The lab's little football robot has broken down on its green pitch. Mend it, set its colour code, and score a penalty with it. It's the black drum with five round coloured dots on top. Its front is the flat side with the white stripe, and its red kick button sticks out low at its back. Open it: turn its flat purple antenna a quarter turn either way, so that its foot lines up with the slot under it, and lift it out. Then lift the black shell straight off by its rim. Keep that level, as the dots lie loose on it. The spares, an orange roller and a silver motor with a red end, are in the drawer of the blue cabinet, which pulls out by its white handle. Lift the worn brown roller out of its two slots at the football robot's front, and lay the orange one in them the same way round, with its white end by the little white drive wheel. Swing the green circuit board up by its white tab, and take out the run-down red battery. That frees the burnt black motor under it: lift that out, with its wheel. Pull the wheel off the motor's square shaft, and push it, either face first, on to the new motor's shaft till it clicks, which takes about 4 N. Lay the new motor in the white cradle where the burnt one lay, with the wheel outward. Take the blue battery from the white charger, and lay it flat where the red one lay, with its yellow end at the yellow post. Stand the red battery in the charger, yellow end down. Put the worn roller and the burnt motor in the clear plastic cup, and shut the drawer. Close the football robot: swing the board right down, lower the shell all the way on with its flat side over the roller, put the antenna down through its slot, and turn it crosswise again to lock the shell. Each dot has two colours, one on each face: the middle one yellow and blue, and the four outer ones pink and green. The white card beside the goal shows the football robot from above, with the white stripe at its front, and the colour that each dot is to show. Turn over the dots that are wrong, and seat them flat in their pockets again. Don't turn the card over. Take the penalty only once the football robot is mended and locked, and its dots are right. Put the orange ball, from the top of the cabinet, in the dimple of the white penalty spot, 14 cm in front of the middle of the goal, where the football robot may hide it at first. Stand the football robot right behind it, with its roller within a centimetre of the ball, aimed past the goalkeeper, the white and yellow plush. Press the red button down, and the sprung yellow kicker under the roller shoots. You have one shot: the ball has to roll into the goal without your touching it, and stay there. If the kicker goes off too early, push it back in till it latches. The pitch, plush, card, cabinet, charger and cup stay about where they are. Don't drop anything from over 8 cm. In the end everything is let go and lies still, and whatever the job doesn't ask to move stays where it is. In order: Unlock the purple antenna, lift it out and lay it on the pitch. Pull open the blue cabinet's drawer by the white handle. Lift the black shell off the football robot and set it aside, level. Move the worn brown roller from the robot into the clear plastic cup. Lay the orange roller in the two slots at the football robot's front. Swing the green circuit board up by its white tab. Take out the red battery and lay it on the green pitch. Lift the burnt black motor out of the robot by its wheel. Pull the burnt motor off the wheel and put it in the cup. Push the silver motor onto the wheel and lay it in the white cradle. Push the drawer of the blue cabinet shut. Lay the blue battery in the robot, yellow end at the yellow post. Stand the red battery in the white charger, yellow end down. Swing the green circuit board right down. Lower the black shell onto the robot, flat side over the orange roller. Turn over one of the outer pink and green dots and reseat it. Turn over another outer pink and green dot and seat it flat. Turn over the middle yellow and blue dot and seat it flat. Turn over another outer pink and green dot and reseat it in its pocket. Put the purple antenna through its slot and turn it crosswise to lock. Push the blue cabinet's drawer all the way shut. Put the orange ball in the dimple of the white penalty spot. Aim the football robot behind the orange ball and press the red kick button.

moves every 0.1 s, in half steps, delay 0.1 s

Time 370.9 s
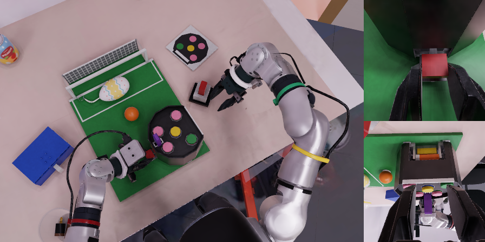C571 R521695326448579467550497413033e559648298 L477722299568564537551496414024e447683235

L495488497
L490490494503498499490
L485490491503494499490
L479490485503490499490
L473490483503488499490
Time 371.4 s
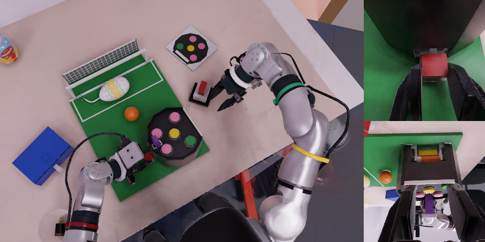C571 R521695326448579467550497413033e559648298 L476722297567564538552496415024e446682233

L467490482503484499490
L463488480503482499490
L460488478503478499490
L458488477504476500490
L455488477504474500490
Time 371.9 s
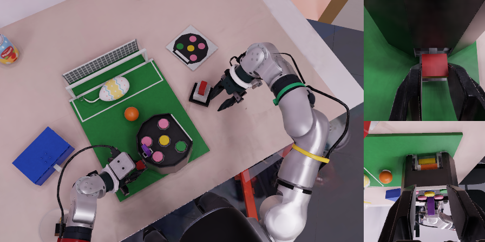C571 R521695326448579467550497413033e559648298 L470722291563564544561494421024e443681225

L453486478504472500490
L452486482504468500490
L451486484506466501490
L452486489506464501490
L453486492506462501490
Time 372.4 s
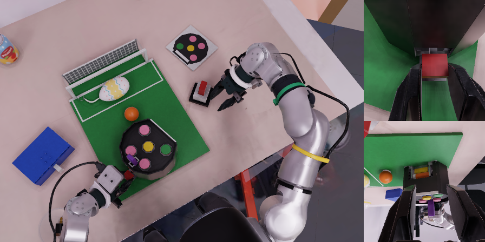C571 R521695326448579467550497413033e559648298 L462722284553565555576494435024e442678214

L459486498505460503490
L461486502505460503490
L471486508507458504490
L475486513507456504490
L484486518506456506490
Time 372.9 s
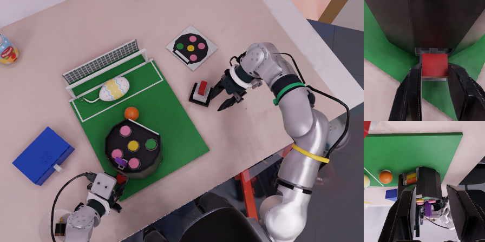C571 R521695326448579467550497413033e559648298 L457722283536565567590493458024e442676208

L489486521504458505490
L496486526504464505490
L498488527504470505490
L498488522504478505490e505524510
L492486521507486504490e504518509
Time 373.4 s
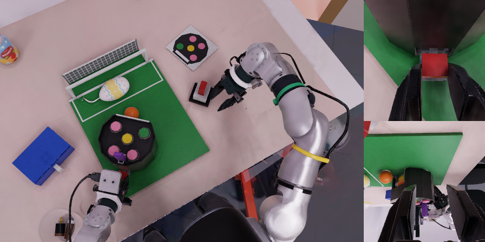C571 R521695326448579467550497413033e559648298 L459722286518566573598494481024e442678209

L488486523507492504490
L487486525507496504490
L488488523507496504490
L489488521507496504490
L490488520508496502490
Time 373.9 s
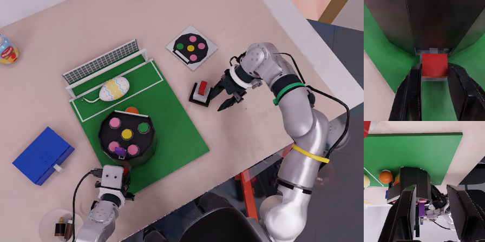C571 R521695326448579467550497413033e559648298 L459722288515566573599495484024e443681211

L491488515506498501490
L490488513506498501490
L488488512505498503490
L488488512507496504490
L491488511508498502490
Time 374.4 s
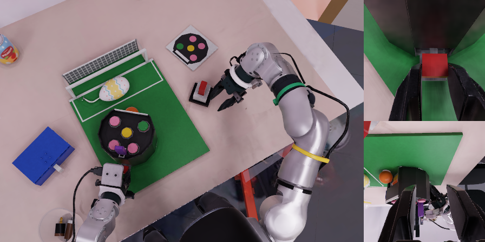C571 R521695326448579467550497413033e559648298 L459722289515566573599495485024e443681212

L492488509508498502490
L492488509506498501490
L493488507
L494490506
L497492505
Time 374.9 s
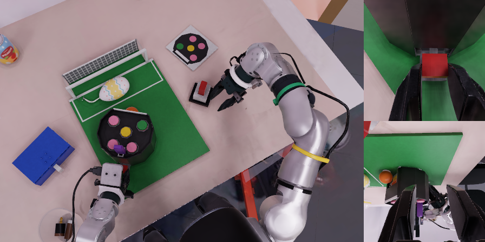C571 R521695326448579467550497413033e559648298 L458722290514566574599496485024e443681212

L498492503
L501494503
hold
hold
hold
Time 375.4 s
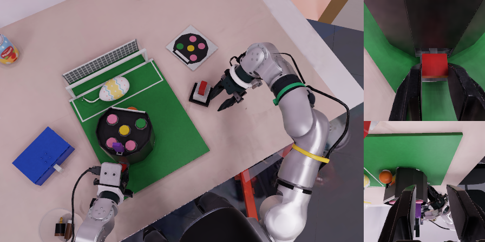C571 R521695326448579467550497413033e559648298 L458721290514565575599496486024e443681212

hold
L501502498
L501506498
L501510498
L502514497
L502514497
L504512498
L502512497
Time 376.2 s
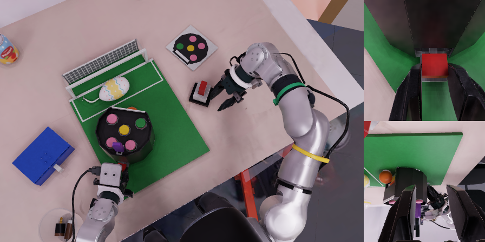C571 R521695326448579467550497413033e559648298 L458721291513563576599497486024e443681212

L503512495
L505510496
L505510496
L503510495
L503510495
L503510495
L500508496
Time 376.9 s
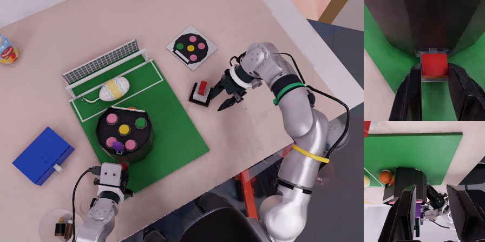C571 R521695326448579467550497413033e559648298 L458721291513563577599497486024e443682212

L500506496
L500506496
L500506496
L500506496
L500506496
L500504496
L499504497
L499504497
L499504497
L499504497
hold
L498502499
L496502500499502502490
L496504500
L496504500
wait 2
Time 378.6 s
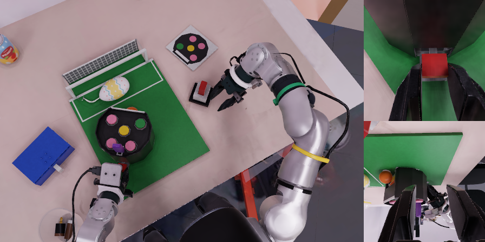C571 R521695326448579467550497413033e559648298 L458722291514564576599496485024e443682212

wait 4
L500504500
L500508500
L499510497
L499512497
L501508498
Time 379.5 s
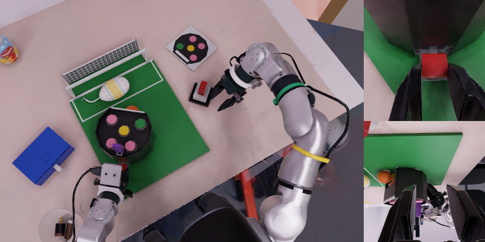C571 R521695326448579467550497413033e559648298 L458723291514563576599497484024e443682212

L501506498
L501504498
L501504498
L501504498
L501504498
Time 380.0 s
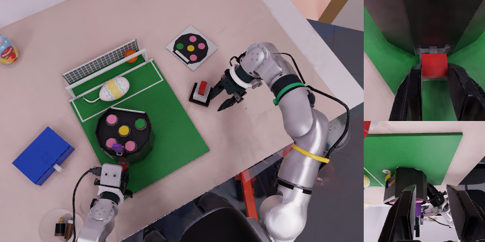C571 R521695326448579467550497413033e559648298 L458724291514563576599497484024e444683212

hold
hold
hold
hold
hold
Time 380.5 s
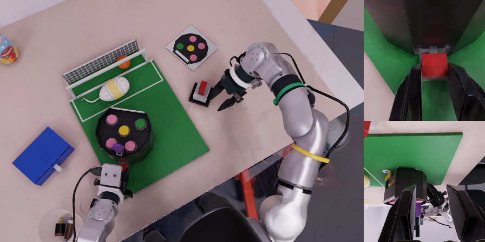C571 R521695326448579467550497413033e559648298 L458724291514563576599497484024e444683212

hold
hold
hold
hold
hold
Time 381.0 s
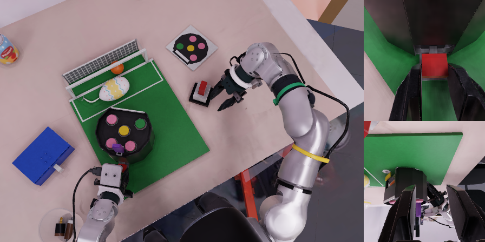C571 R521695326448579467550497413033e559648298 L458724291514563576599497484024e444683212

hold
hold
hold
hold
hold
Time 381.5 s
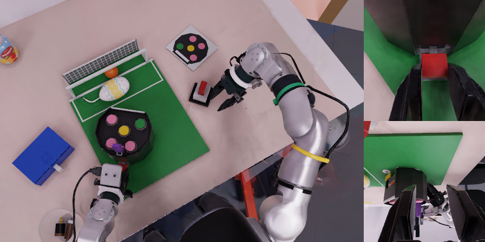C571 R521695326448579467550497413033e559648298 L458724291514563576599497484024e444683212

hold
hold
hold
hold
hold
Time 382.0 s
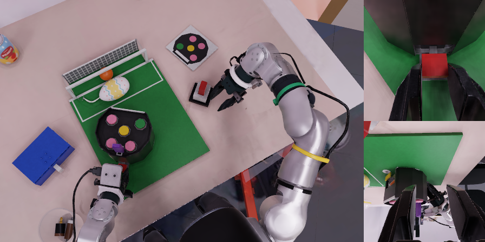C571 R521695326448579467550497413033e559648298 L458724291514563576599497484024e444683212

hold
hold
hold
hold
hold
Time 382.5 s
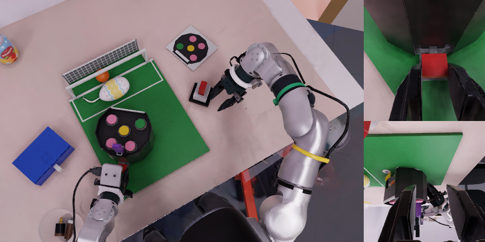C571 R521695326448579467550497413033e559648298 L458724291514563576599497484024e444683212

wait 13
L501498498
L501492498
L501492498498500499516
L501494498498500499516
L500496500498500499514
L502490504
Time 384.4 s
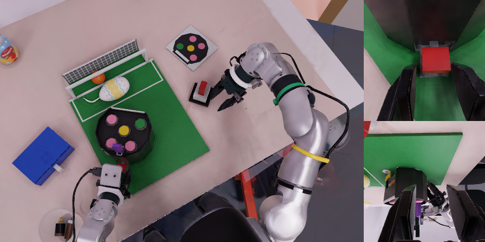C571 R521695326448579467550497413033e559648298 L457724290514565575599497485036e443682212

L502490504
L501490506
L501490506
L501492506
L501494503
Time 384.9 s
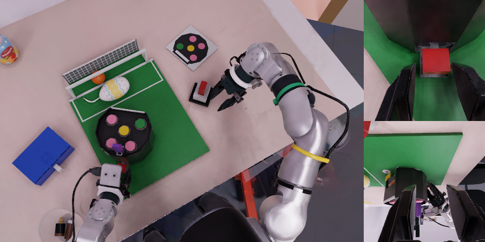C571 R521695326448579467550497413033e559648298 L457723290514565575599497485037e443682212

L500484488
L499474476
L497460470
L499452471
L500444474
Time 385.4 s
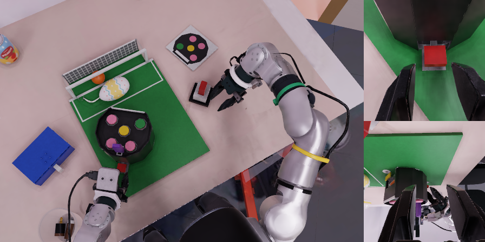C571 R521695326448579467550497413033e559648298 L456718287513564575599497485037e442677208

L500442474
L502462485
L502486492
L504502498
L499506497
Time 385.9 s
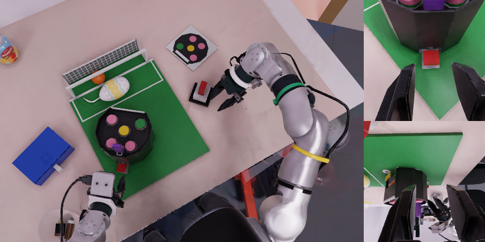C571 R521695326448579467550497413033e559648298 L456709283514563576599497484037e442669204

L499506497
L498506496
L498506496
L498504499
hold
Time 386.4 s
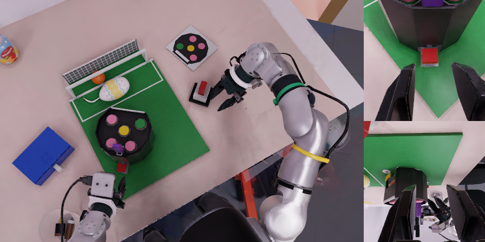C571 R521695326448579467550497413033e559648298 L456709283514564575599497484037e442669204

hold
hold
hold
hold
hold
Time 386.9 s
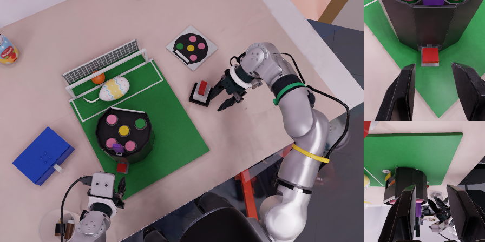C571 R521695326448579467550497413033e559648298 L456710283514564575599496484037e442669204

hold
hold
hold
hold
hold
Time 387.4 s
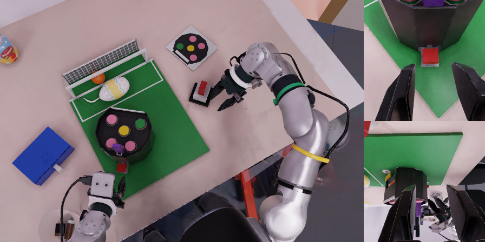C571 R521695326448579467550497413033e559648298 L456709283514564575599496484037e442669204

hold
hold
hold
hold
hold
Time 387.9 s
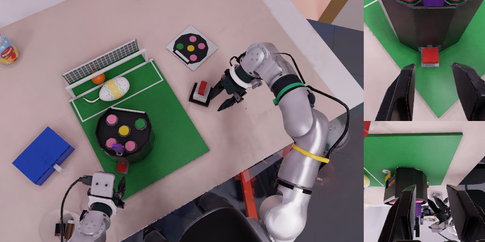C571 R521695326448579467550497413033e559648298 L456709283514564575599496484037e442669204

done
